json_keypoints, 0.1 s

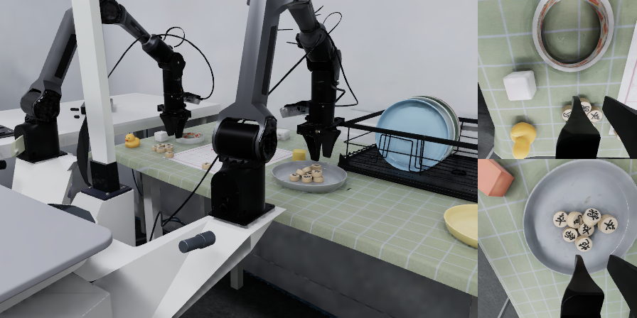R 346 -288 75, -1 -2 -100, 95 -31 0, 38. L 387 221 46, 0 1 -100, -18 -98 -1, 33. Camera -567 -676 372, 79 54 -30, 57 -82 0
{"right": {"points": [346.2, -285.7, 194.8, 318.2, -278.8, 74.8, 372.9, -296.7, 74.8]}, "left": {"points": [386.4, 219.7, 165.6, 382.2, 195.1, 45.3, 391.5, 246.9, 45.9]}}

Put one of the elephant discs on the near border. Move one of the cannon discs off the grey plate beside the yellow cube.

{"right": {"points": [346.4, -281.9, 194.6, 318.2, -274.3, 74.6, 373.5, -291.8, 74.5]}, "left": {"points": [381.0, 220.4, 156.1, 377.0, 195.3, 36.0, 385.8, 246.0, 36.2]}}
